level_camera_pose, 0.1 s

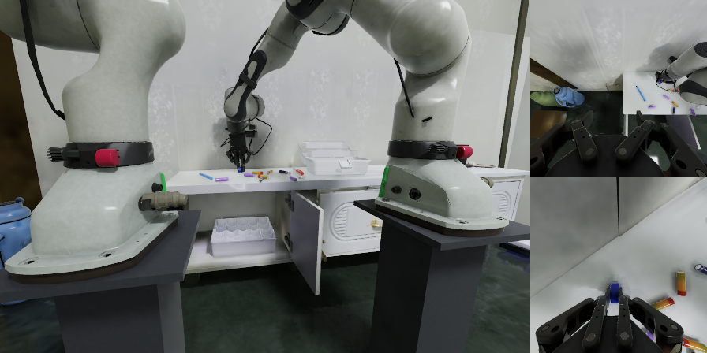R -115 153 1001, 7 98 16, 93 0 -37, 19. L -380 -223 692, -10 88 47, 98 0 20, 88. Camera 498, 0 19 98, 100 0 0
R471538500507598516593500463019 L405444423490588547598500520088

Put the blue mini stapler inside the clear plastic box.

R472537500506599516593500463000
